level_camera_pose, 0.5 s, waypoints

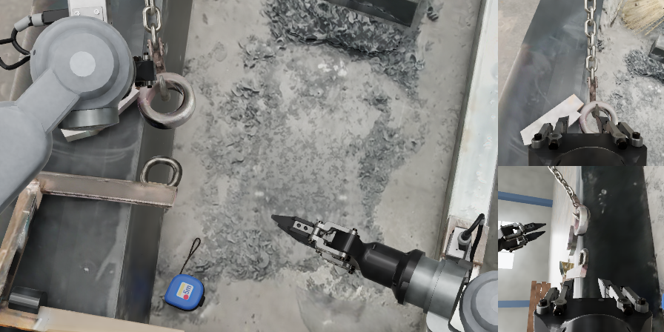R 46 920 282, -86 24 45, 27 96 0, 37. L -164 849 469, -3 89 46, 99 -2 10, 40. Camera 973, 0 93 37, 100 0 0
R512730320414524545527596500037 L459712367497589546599498510040

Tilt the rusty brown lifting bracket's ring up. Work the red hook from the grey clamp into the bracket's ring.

R483740328411508544498598479036 L464725389494594533598500518040
